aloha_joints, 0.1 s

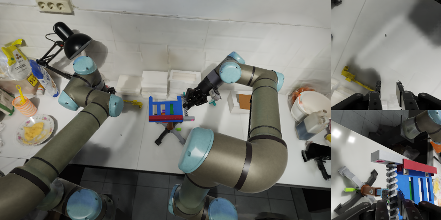R joints 74 -84 94 -70 -60 -37, 458 -123 276, -29 61 -74, -11 75 66, 19. L joints 74 -100 115 -116 -85 -42, 476 288 248, 19 3 -98, -45 89 -6, 27. Camera -96 -38 1053, 56 2 -83, 6 -100 2
[1.284, -1.749, 2.004, -2.018, -1.492, -0.740, 0.31, 1.287, -1.461, 1.637, -1.216, -1.055, -0.641, 0.22]

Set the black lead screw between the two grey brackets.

[1.284, -1.749, 2.004, -2.018, -1.492, -0.740, 0.31, 1.287, -1.461, 1.637, -1.216, -1.055, -0.641, 0.37]
